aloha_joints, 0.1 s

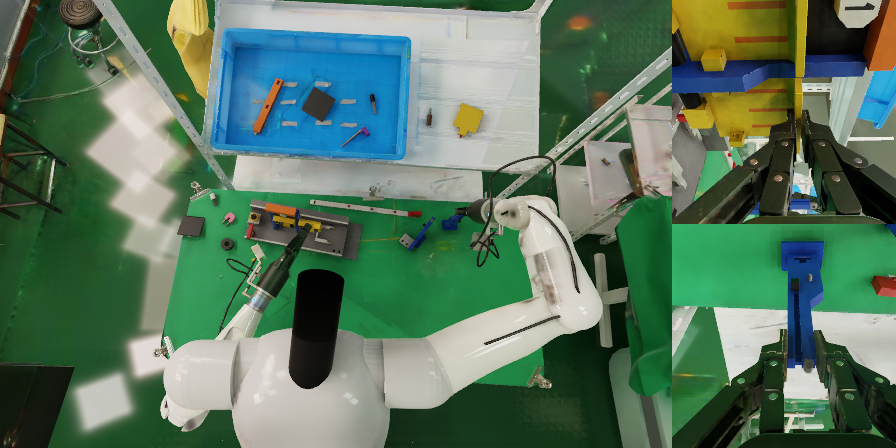R joints 128 -23 -102 75 -86 -65 -83, 455 -458 159, 33 0 -94, 0 100 0, 20. L joints -13 68 26 -71 -2 43 -7, 408 37 144, 85 -52 0, 0 0 100, 5. Camera 40 -42 1347, 30 -1 -95, -1 -100 1
[-0.231, 1.183, 0.458, -1.247, -0.040, 0.757, -0.121, 0.05, 2.232, -0.406, -1.781, 1.308, -1.503, -1.133, -1.444, 0.21]

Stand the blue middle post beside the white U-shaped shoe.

[-0.231, 1.183, 0.458, -1.247, -0.040, 0.757, -0.121, 0.00, 2.318, -0.405, -1.761, 1.301, -1.492, -1.228, -1.451, 0.00]
